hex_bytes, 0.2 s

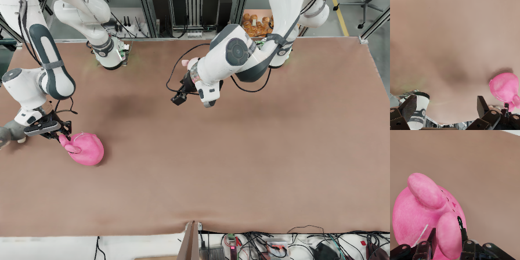R -640 887 280, 3 92 -39, -93 -11 -34, 33. L -81 684 413, -54 82 17, -36 -4 -93, 83. Camera 1056, -1 94 34, 100 1 0

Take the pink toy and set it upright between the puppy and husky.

80D8077F2800800800FF4800800800800800800000
